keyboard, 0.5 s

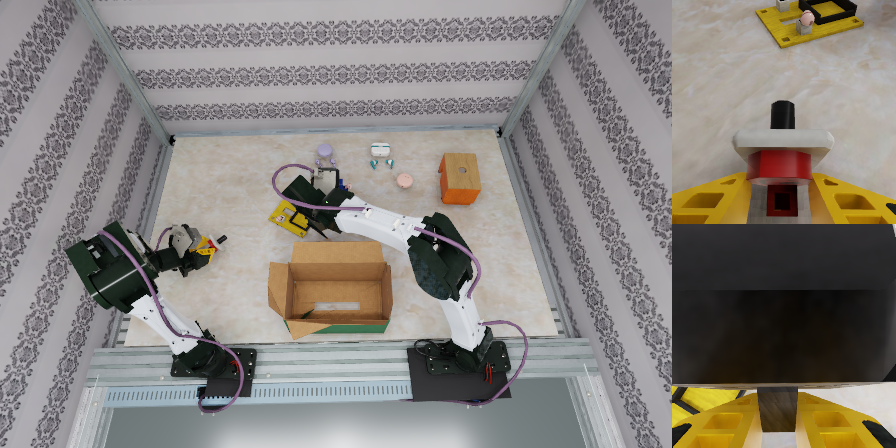R -40 829 535, 2 72 69, 100 -1 -2, 15. L -366 908 443, 70 46 54, 59 4 -81, 29. Camera 956, -1 87 49, 100 1 0

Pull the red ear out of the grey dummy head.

R> x15 L> x29
